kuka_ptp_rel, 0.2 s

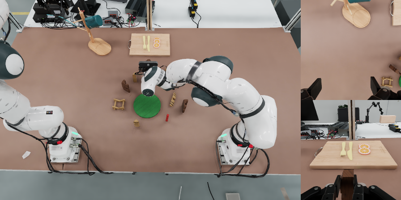R joints 72 46 -19 -99 -96 137 145, 539 11 90, 93 3 -37, 2 -100 -1, 28. L joints 6 -1 -14 -86 2 84 -6, 534 473 496, -4 2 -100, -4 -100 -2, 90. Camera -281 -27 1123, 44 2 -90, 2 -100 -1

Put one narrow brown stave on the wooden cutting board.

R: PTP_REL {A1 -0.01, A2 0.05, A3 -0.02, A4 0.11, A5 0.04, A6 0.03, A7 -0.09}
R: GRIP(0.4)
